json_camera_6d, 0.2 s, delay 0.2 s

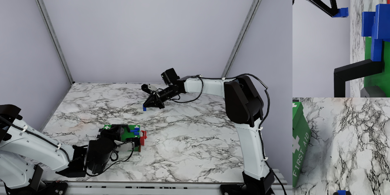R -4 40 741, -85 46 27, -7 -61 79, 7. L -120 131 620, 24 -51 83, -3 85 53, 9. Camera 643, 1 -76 -65
{"right": {"position": [-0.004, 0.040, 0.741], "rotation": [-0.525, -0.650, -0.549, -0.075, -0.607, 0.791], "gripper": 0.007}, "left": {"position": [-0.120, 0.131, 0.620], "rotation": [0.970, 0.147, -0.191, -0.026, 0.850, 0.526], "gripper": 0.009}}

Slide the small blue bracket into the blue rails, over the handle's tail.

{"right": {"position": [-0.008, 0.039, 0.676], "rotation": [-0.502, -0.642, -0.579, -0.045, -0.649, 0.759], "gripper": 0.000}, "left": {"position": [-0.115, 0.132, 0.618], "rotation": [0.970, 0.156, -0.186, -0.009, 0.788, 0.616], "gripper": 0.000}}
